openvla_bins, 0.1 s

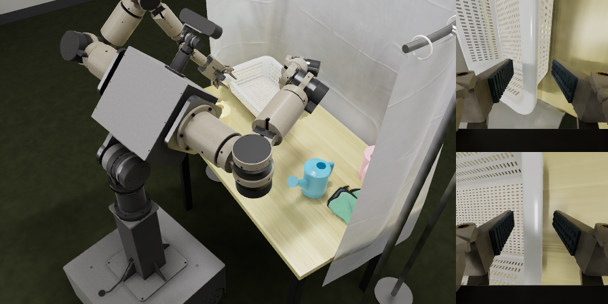R 255 -194 1928, 13 39 91, 49 77 -40, 48. L 10 -308 2038, 55 30 78, -66 73 19, 48. Base. Camera 1349, 0 -69 -72

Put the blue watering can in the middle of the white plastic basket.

128 128 128 128 128 128 177 128 128 128 128 128 128 178 128 128 128
